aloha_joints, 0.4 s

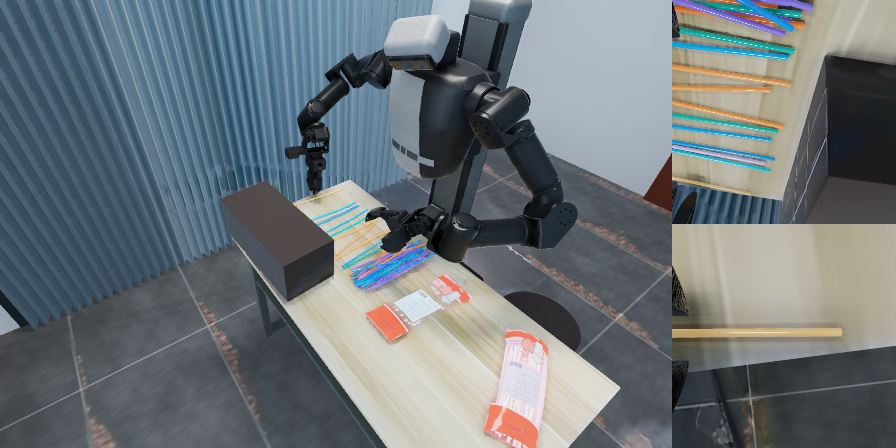R joints 38 -60 -15 -119 -104 57 -46, 217 -390 41, 12 -1 -99, -11 -99 0, 30. L joints 16 39 -5 -124 130 50 49, 267 62 157, 19 -72 -67, 17 -64 75, 92. Camera 892 769 997, -43 -63 -65, -83 56 0
[0.284, 0.677, -0.082, -2.161, 2.261, 0.871, 0.855, 1.00, 0.656, -1.049, -0.255, -2.070, -1.810, 0.987, -0.800, 0.33]

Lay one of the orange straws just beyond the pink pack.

[0.284, 0.677, -0.082, -2.161, 2.261, 0.871, 0.855, 1.00, 0.634, -1.045, -0.223, -2.057, -1.791, 0.978, -0.791, 0.32]
